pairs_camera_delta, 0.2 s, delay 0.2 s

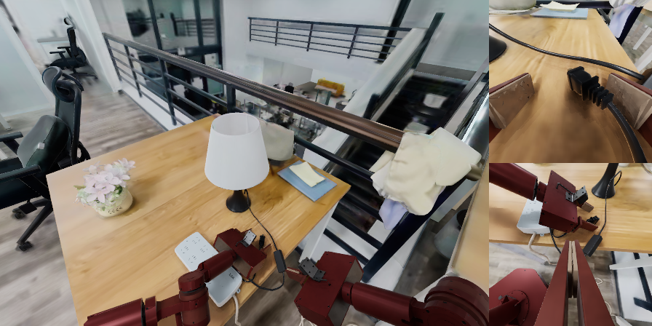R 118 274 494, -55 20 81, 68 -46 57, 0. L 45 262 678, 58 -1 81, 74 43 -52, 74. Base. Camera 647, 1 -78 -63

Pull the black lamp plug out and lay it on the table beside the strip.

R: position x=+0 y=+0 z=+0 rotation rx=+0.1 ry=-0.1 rz=+0.0 | L: position x=+0 y=-2 z=-2 rotation rx=+0.0 ry=+0.0 rz=-0.1
